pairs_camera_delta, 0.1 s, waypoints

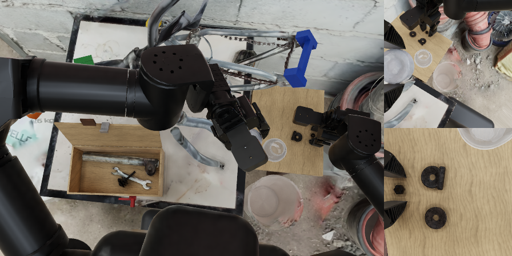R 411 25 1059, 0 22 98, 26 -94 21, 34. L 132 25 723, 41 36 84, -85 48 21, 51. Camera 1051, 0 -22 -98

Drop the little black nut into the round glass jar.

R: position x=+0 y=+0 z=+1 rotation rx=+0.1 ry=+0.0 rz=-0.8 grip=-34 | L: position x=+0 y=+0 z=+0 rotation rx=+0.3 ry=+0.3 rz=+0.0 grip=-41
